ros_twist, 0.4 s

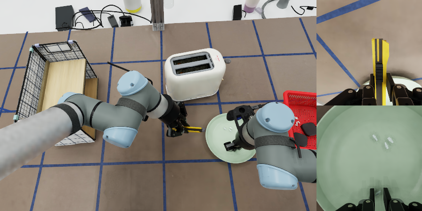R 353 -273 27, 0 1 -100, 25 -97 -1, 17. L 415 -85 85, -16 -48 -87, 95 -31 0, 20. Camera 173 -23 799, 43 4 -90, -2 -100 -6

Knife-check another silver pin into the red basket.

right_twist: {linear: {x: 0.001, y: 0.000, z: -0.009}, angular: {x: 0.00, y: 0.00, z: 0.00}}
right_gripper: {position: 0.017}
left_twist: {linear: {x: 0.000, y: 0.000, z: 0.000}, angular: {x: 0.00, y: 0.00, z: 0.00}}
left_gripper: {position: 0.000}
